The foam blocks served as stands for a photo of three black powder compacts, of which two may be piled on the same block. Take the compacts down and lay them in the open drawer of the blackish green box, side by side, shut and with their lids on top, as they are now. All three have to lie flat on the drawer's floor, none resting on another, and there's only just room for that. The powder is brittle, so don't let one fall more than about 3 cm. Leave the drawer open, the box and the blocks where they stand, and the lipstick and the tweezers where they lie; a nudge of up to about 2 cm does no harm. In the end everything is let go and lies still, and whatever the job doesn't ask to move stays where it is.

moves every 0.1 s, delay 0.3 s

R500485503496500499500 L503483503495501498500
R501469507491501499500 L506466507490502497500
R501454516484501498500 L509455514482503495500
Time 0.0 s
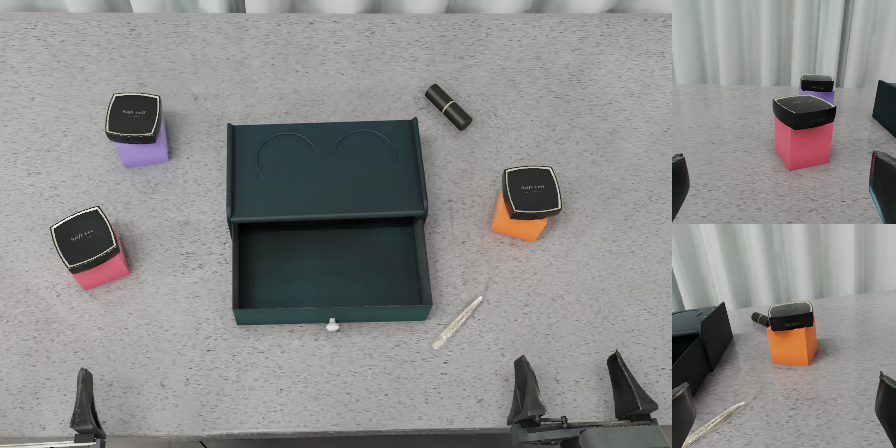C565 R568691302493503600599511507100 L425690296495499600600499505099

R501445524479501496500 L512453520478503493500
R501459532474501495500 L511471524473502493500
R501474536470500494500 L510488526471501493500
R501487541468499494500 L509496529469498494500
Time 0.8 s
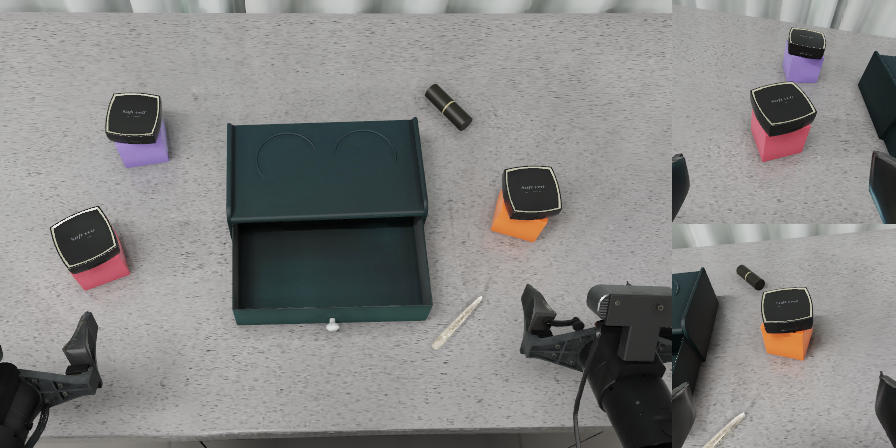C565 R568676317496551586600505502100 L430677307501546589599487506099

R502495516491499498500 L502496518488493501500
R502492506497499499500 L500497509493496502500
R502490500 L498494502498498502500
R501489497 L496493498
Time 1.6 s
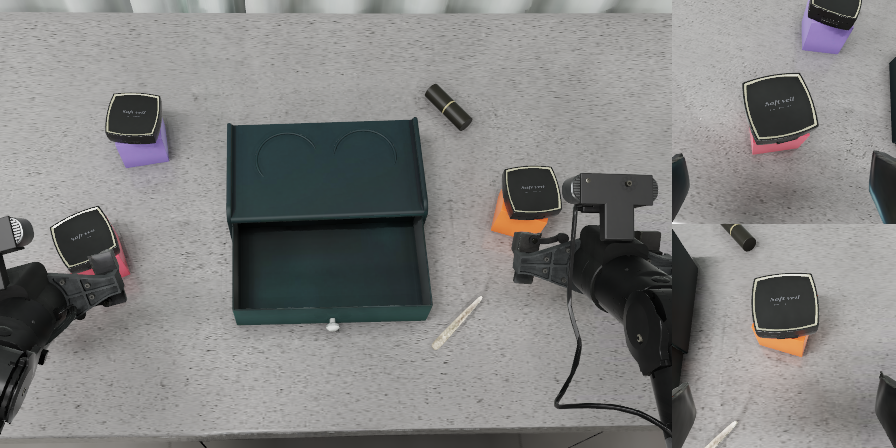C565 R567679331496574567600502503100 L433678320494572569597487522099

R501489496 L496493497
R501490497 L496493497
R501492497 L496493498
R500495498 L497495498
R500497499 L498496499
R500497499 L499497499
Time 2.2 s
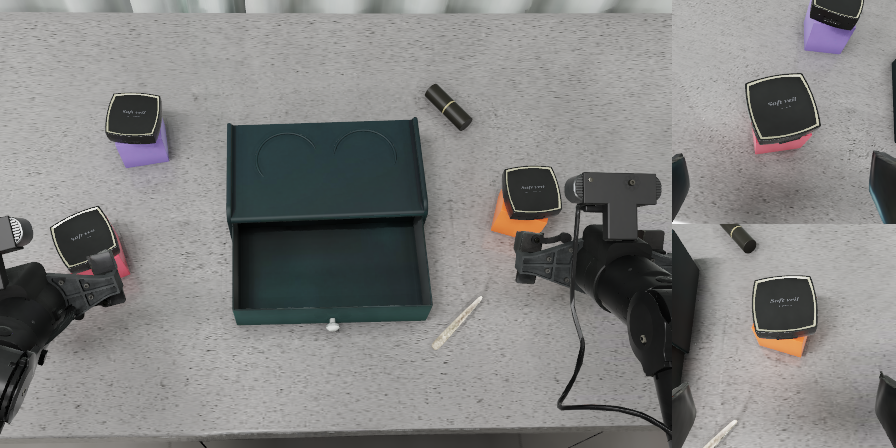C565 R568677330496574568600502503100 L432678320493572569597488522099

R500497499 L499497499
R500497499 L499497499
R500497499 L499497499
R500497499 L499497499
R500498499 L499497499
L499497499
L499498499
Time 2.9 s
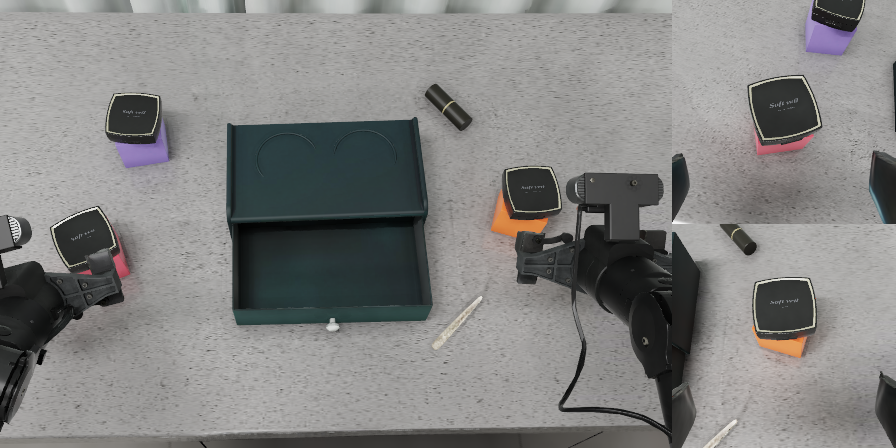C565 R568676330496573568600502503100 L432677320492572569597489523099

L499498499
L499498499
L499498499
R501501511495500499500 L500499509495495501500
R501503521490499499500 L501501519489491501500
R500505535484498498500 L504506528484486502500
R499507543481497498500 L505511532481484503500
R500511540482497499500 L505512526485486503500
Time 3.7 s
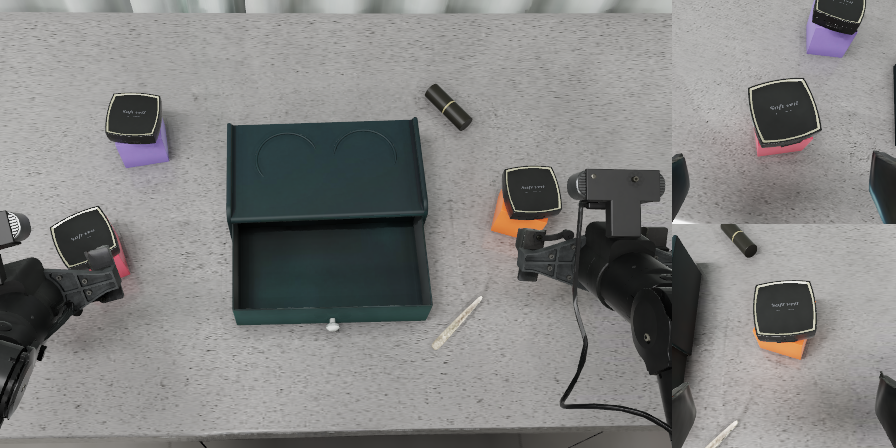C565 R568675331496574567600502503100 L432676321491573567596489525099

R500514533484497499500 L504512518489489504500
R500515521488497499500 L501508508494493503500
R500512512491498500500 L498504501497496502500
R500506503495499500500 L496501496498497502500
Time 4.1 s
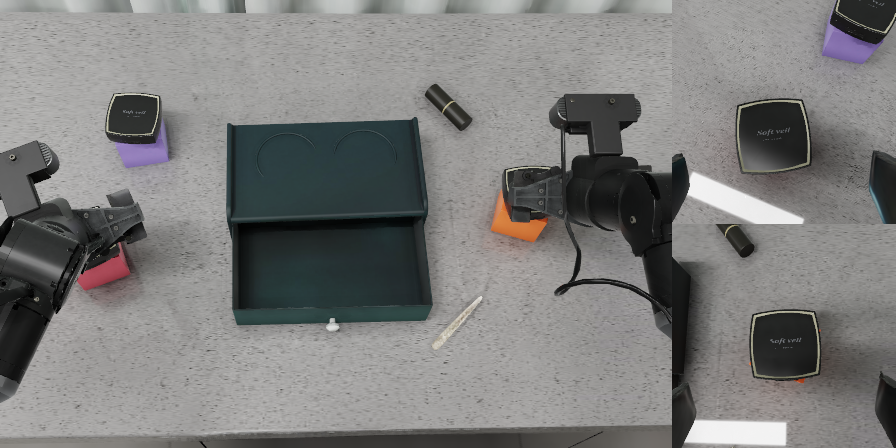C565 R567677346497585553600500506100 L434678332481583552592496540099

R500502498 L496500495498498502500
R500499495 L495500495498498502500
R500498494 L495501495498499502500
R500498494 L495501495
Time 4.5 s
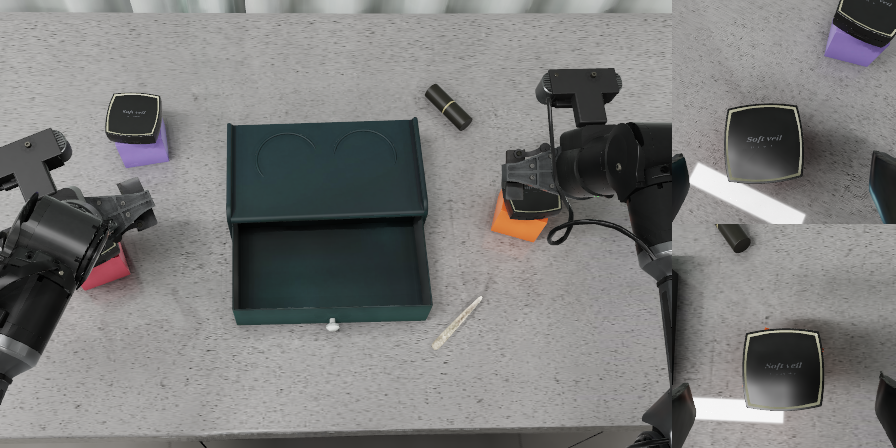C565 R567681352496589545600500508100 L435680335478584549590498543099

R500499494 L495501495
R500499494 L495501495
R500499494 L495501495
R499498495 L496500495
R500498495 L496500496
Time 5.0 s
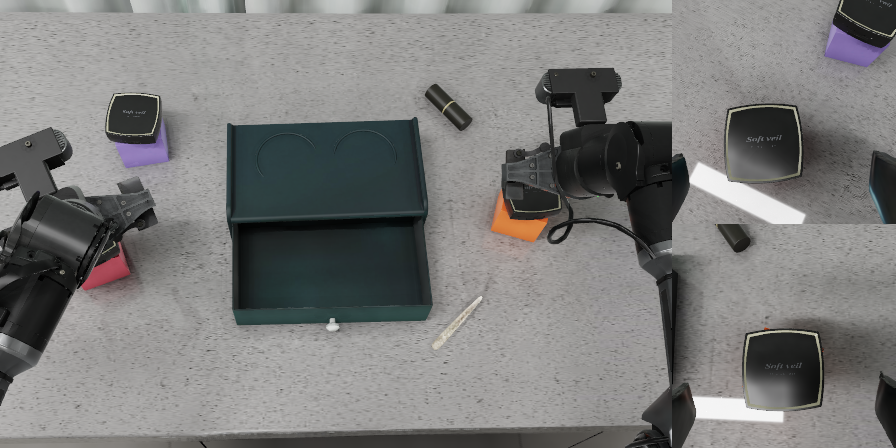C565 R567681352497589545600500508100 L435680335478584549590498544099

R500498495 L498500498
R499498495 L499500498
R499498495 L498500498
R500498495 L499499498
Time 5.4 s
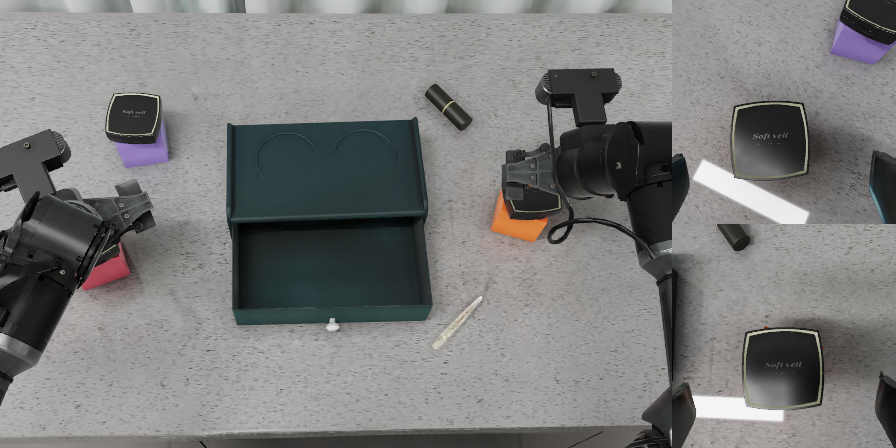C565 R567681352497590544600500508100 L435680334477585548590500544099

R500498495 L499499498
R499498495 L498500498
R499498495 L499500498
R499498495 L499500498
R499498495 L499500498
R499498495 L499499499
R500498496 L499499498
R500498497 L499500498
R500500498
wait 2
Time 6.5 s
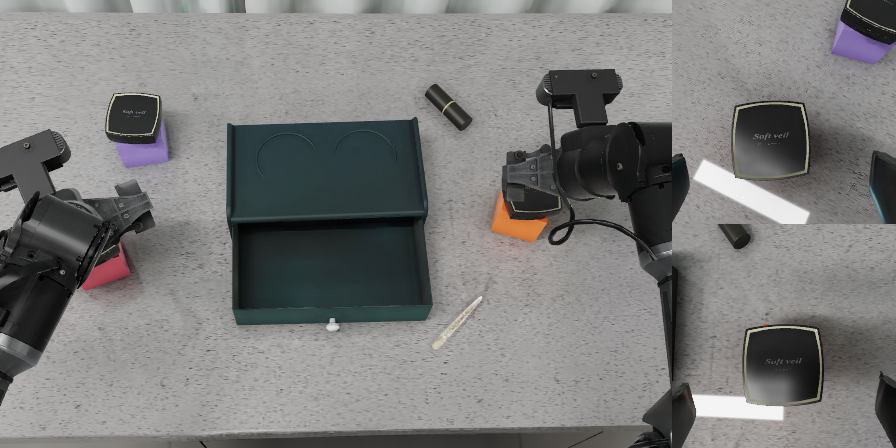C565 R567681351497590544600500508099 L435680334476585548590500544099

R498513500497500500500
R497527502493500500500
R497536505491499500500
R498541508490500500500
R498536509493500500500
R498530508495500499500
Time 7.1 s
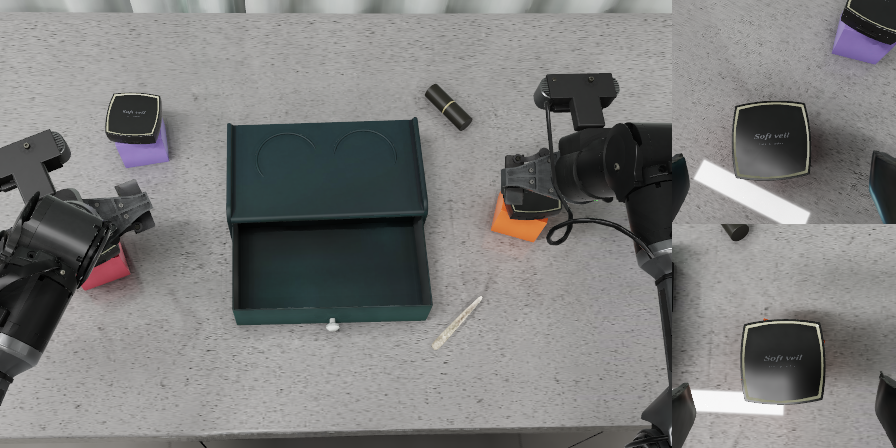C565 R567684351497591541600500508099 L434680334476585547590500544099

R498521506497499499500
R498515504497500500500
R499510502498500500480
R499507500499500500480
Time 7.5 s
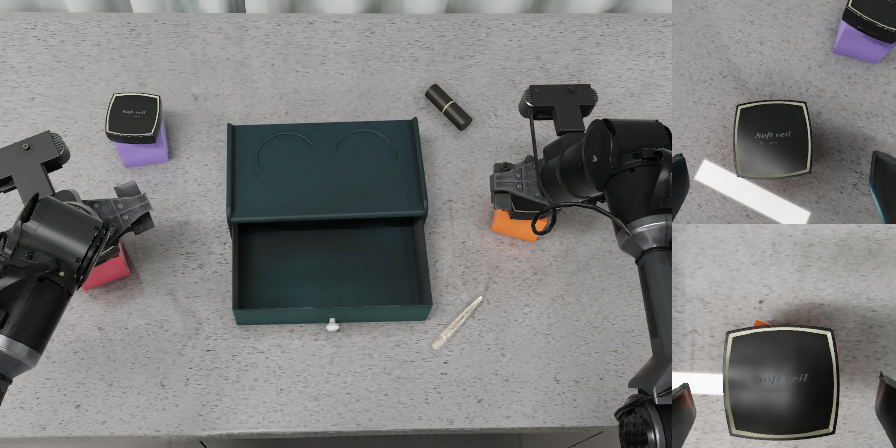C565 R567695354497594534600501508099 L434680333476585547590500544099

R498504500499500500472
R498503499499499499481
R498501500499499499483
R499499501499500500486
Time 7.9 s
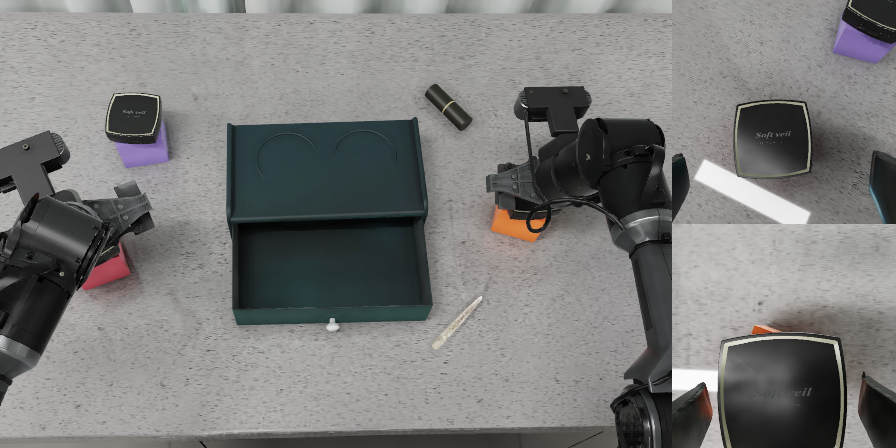C565 R567697354497595532600501508076 L434680333476585547590500544099

R499499501499500500486
R499499500499500499486
R497487499502500500490
R496475499504500500490
